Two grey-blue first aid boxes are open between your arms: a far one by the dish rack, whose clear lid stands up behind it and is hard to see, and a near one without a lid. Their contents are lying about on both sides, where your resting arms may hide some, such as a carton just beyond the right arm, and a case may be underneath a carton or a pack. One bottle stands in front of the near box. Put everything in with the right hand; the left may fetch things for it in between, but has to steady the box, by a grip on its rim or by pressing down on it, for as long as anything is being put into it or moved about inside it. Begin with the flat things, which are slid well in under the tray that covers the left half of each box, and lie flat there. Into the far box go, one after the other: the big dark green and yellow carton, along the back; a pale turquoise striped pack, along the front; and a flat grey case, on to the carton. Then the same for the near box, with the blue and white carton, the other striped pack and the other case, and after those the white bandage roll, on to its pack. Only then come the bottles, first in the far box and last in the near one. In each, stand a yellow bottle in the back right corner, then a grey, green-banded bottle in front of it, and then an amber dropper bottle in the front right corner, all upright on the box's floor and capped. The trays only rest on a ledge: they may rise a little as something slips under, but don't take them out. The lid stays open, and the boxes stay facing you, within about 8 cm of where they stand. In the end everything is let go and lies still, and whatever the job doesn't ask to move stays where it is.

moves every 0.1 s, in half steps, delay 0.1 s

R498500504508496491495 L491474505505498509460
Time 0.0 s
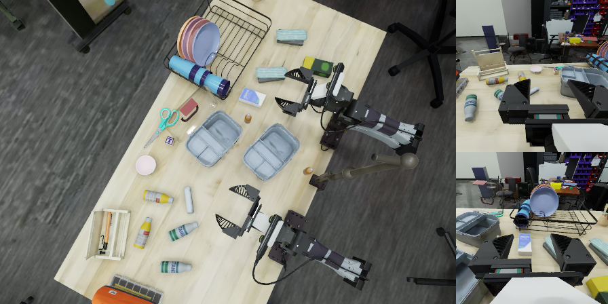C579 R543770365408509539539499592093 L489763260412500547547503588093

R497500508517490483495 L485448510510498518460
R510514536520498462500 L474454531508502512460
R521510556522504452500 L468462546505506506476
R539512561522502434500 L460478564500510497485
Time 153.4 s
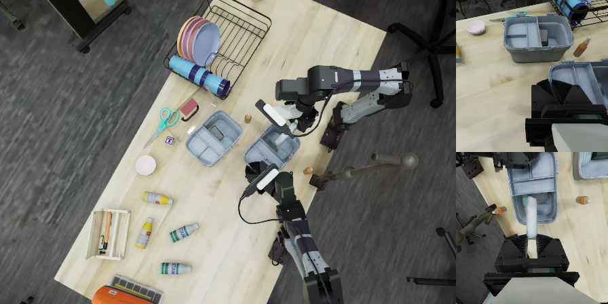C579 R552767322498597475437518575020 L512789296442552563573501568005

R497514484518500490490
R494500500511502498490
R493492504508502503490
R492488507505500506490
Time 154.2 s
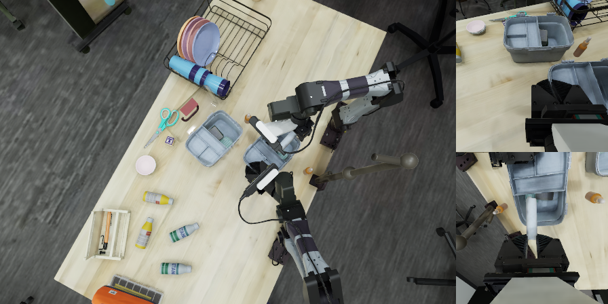C579 R553770319507598483438517577020 L512789296442552563573501568005

R498494504
R500498503
hold
hold
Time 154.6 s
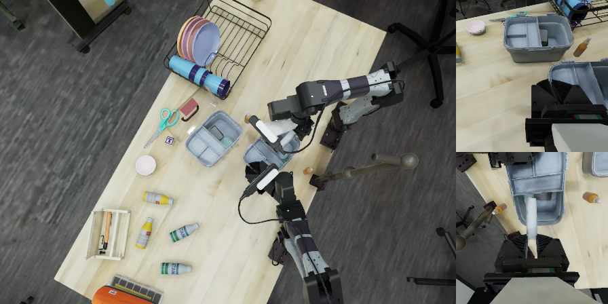C579 R552770319506599484438516577020 L512789296442552563573501568004

hold
R501506502501498502490
R504514502504496502490
R507528499
R513542494504498499490
R512552490500500497490
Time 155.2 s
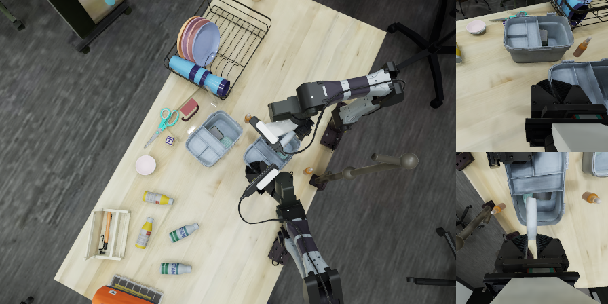C579 R554772319506599486437515576020 L512789296442552563573501568004

R505556485
R496556480491504505490
R491554474487504509490
R484550469479506513490
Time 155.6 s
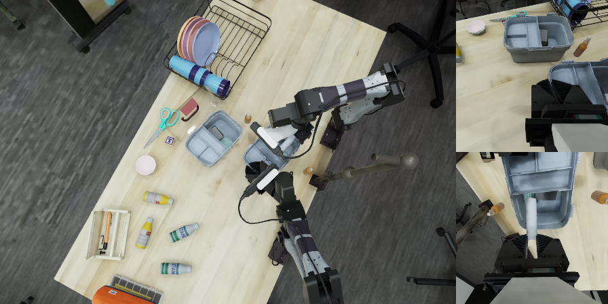C579 R555779318508599486438516577020 L512789296442552563573501568004

R476546463473508515490
R471544459470510518490
R465540456466512519490
R460532453464512523490
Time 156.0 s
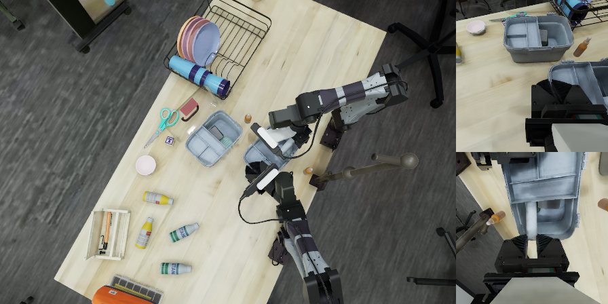C579 R553788314502597476440520577020 L512789296442552563573501568004

R456528451463512524490
R451522449463512524490
R449516449463512524490
R448512452464510523490
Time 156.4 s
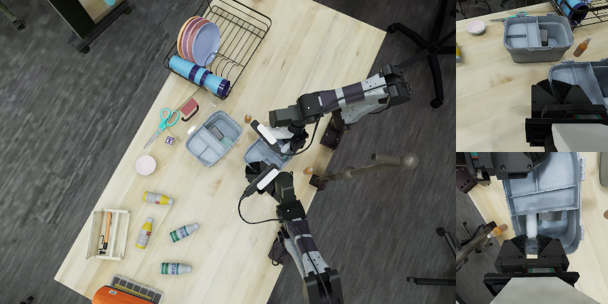C579 R549792309492592463443526578020 L512789296442552563573501568004

R453510454464510523490
R470510465473506515490
R486512475481504508490
R493506482487502506490
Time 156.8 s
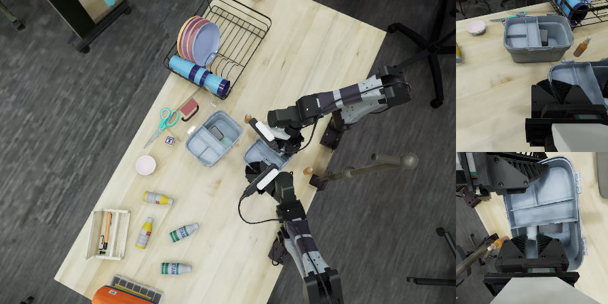C579 R545795306486588454444531577020 L512789296442552563573501568004

R497504487490500503490
R498504489491500502490
R498502489491500502490
R499502490491500502490
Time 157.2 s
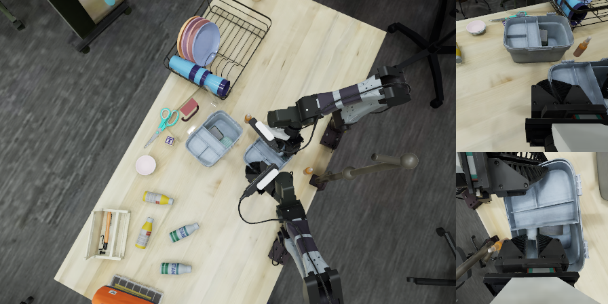C579 R545795305484587453444532577020 L512789296442552563574501568004

R499502490491500502490
R501502492494500502490
R500500494
R499498496
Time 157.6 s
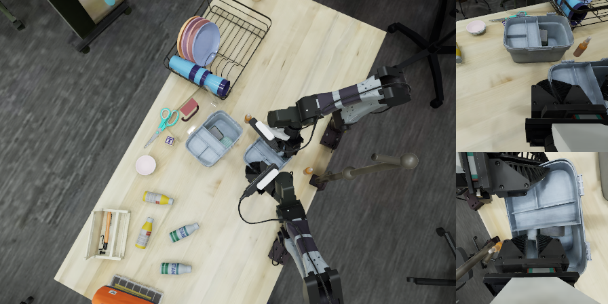C579 R545796304484586451445534576020 L512789296442552563574501568004

hold
hold
hold
hold
